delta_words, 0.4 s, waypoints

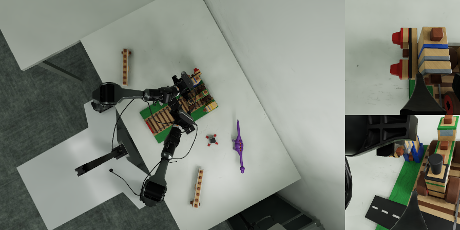R 73 1210 85, 33 56 76, 78 30 -55, 54. L 88 1195 218, 53 76 37, 54 3 -84, 39. Camera 1331, 0 100 4, 100 0 0

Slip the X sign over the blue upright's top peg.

R right 48 down 8 near 43 tipnear 13 cw 5 tipleft 12 open 1 L left 2 up 5 near 2 tipaway 0 close 1
